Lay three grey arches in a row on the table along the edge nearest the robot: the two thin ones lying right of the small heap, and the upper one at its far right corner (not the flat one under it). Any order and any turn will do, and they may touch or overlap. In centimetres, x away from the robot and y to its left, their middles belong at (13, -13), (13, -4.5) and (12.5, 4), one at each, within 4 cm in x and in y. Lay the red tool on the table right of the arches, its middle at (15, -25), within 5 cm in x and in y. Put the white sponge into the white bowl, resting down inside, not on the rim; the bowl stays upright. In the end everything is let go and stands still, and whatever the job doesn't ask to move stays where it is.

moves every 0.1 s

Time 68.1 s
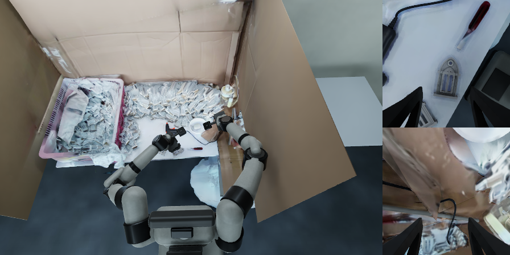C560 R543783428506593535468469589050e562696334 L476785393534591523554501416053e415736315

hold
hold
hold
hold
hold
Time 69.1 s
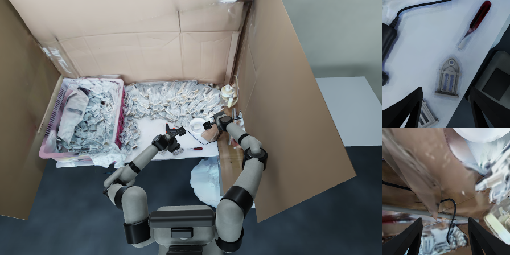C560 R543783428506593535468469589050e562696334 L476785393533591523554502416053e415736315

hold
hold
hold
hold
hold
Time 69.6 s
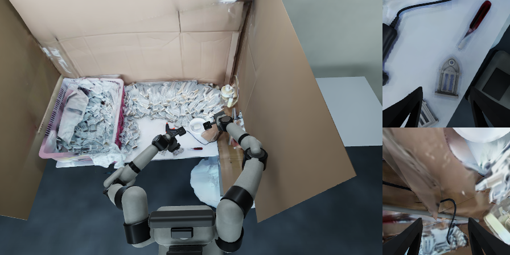C560 R543783428506593535468469589050e562696334 L476785393533591523554502416053e415736315

done
